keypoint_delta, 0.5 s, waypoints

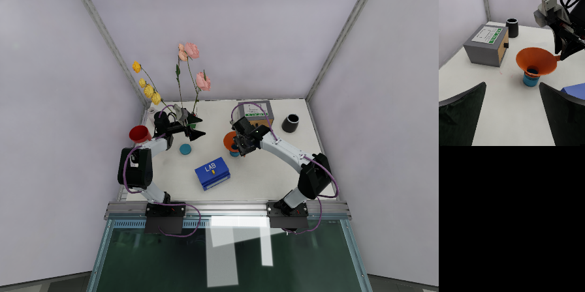R 97 824 434, -20 92 35, -89 -2 -45, 30. L -117 742 544, 97 1 26, 26 -4 -96, 86. Camera 962, -3 87 50, 100 3 0

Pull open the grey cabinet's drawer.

R533474534503496511490491519 L500492499502501497499491505
